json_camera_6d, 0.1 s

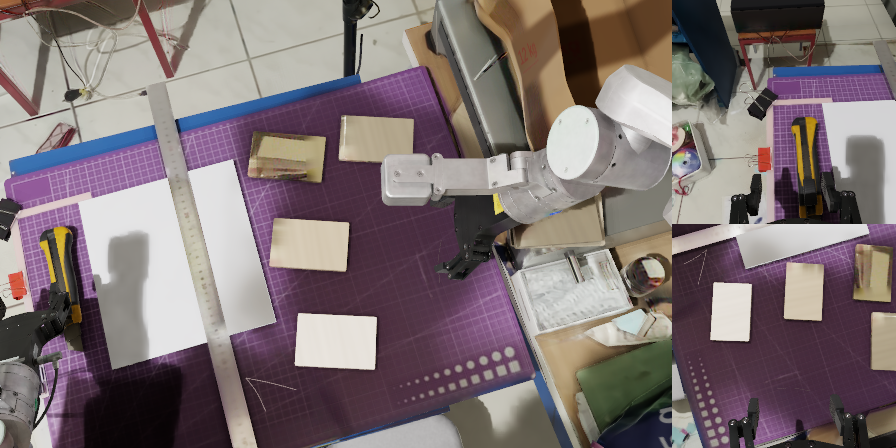R 122 10 837, -41 28 87, -3 -96 29, 69. L -362 92 885, -21 -51 83, 96 -26 9, 58. Camera 961, 0 -30 -95
{"right": {"position": [0.122, 0.010, 0.837], "rotation": [-0.913, -0.097, -0.395, -0.026, -0.955, 0.294], "gripper": 0.069}, "left": {"position": [-0.362, 0.092, 0.885], "rotation": [-0.171, -0.821, -0.544, 0.962, -0.260, 0.089], "gripper": 0.058}}

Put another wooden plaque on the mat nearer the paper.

{"right": {"position": [0.129, 0.008, 0.839], "rotation": [-0.914, -0.097, -0.393, -0.027, -0.954, 0.298], "gripper": 0.070}, "left": {"position": [-0.362, 0.092, 0.885], "rotation": [-0.171, -0.822, -0.544, 0.962, -0.259, 0.090], "gripper": 0.059}}
